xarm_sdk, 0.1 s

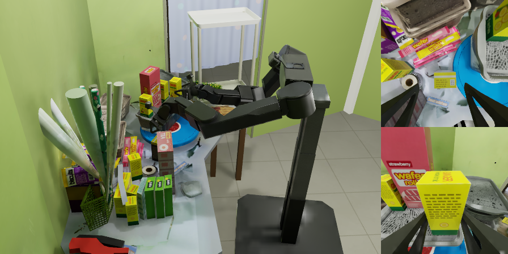R 577 -286 217, 95 -28 -17, -28 -96 1, 56. L 639 15 164, 46 -12 -88, -26 -97 0, 83. Camera 230 1564 1254, 12 -82 -56, -99 -15 0
right.set_servo_cartesian([576.7, -286.5, 217.2, 177.5, -80.0, -13.8])
right.set_gripper_position(478)
left.set_servo_cartesian([639.3, 14.9, 164.4, -179.8, -28.2, -15.1])
left.set_gripper_position(705)

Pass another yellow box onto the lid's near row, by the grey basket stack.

right.set_servo_cartesian([584.7, -290.1, 213.6, 181.2, -79.6, -17.3])
right.set_gripper_position(417)
left.set_servo_cartesian([632.7, 12.3, 134.8, -179.6, -26.9, -15.1])
left.set_gripper_position(710)
